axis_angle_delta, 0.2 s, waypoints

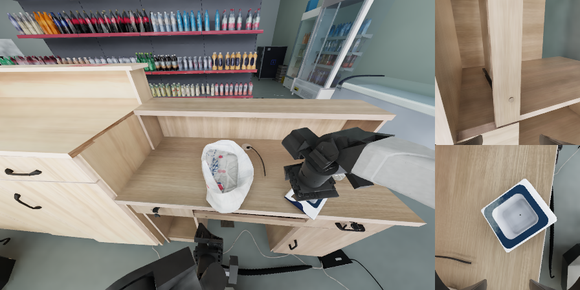R 448 -182 110, 33 -32 -89, -94 -13 -30, 56. L 353 136 -101, 94 0 -35, -35 1 -94, 73. Camera 185 42 493, 78 7 -62, 8 -100 -2

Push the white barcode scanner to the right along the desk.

right position: 0.6 0.5 -0.9; rotation: 0.96 -0.26 0.09 1.3; gripper: 5.6
left position: 0.0 0.0 0.0; gripper: 7.3
